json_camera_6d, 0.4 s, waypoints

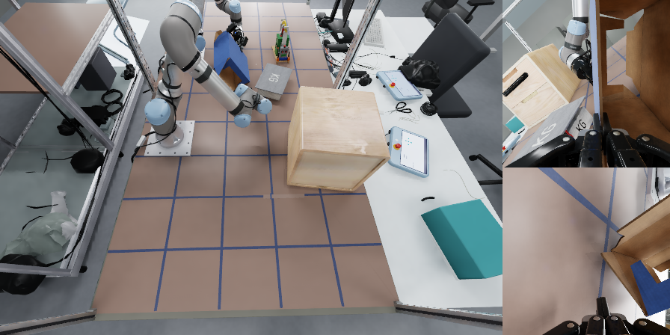R -23 -439 1327, -30 -44 85, -16 -85 -50, 0. L -69 -783 1428, 12 89 -44, -80 35 48, 4. Camera 993, 2 -49 -87
{"right": {"position": [-0.023, -0.439, 1.327], "rotation": [-0.940, 0.285, -0.187, -0.159, -0.851, -0.501], "gripper": 0.000}, "left": {"position": [-0.069, -0.783, 1.428], "rotation": [-0.583, -0.298, -0.755, -0.804, 0.347, 0.484], "gripper": 0.004}}

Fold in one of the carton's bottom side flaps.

{"right": {"position": [-0.025, -0.442, 1.338], "rotation": [-0.941, 0.285, -0.185, -0.159, -0.851, -0.501], "gripper": 0.000}, "left": {"position": [-0.070, -0.782, 1.427], "rotation": [-0.583, -0.297, -0.756, -0.804, 0.348, 0.483], "gripper": 0.000}}
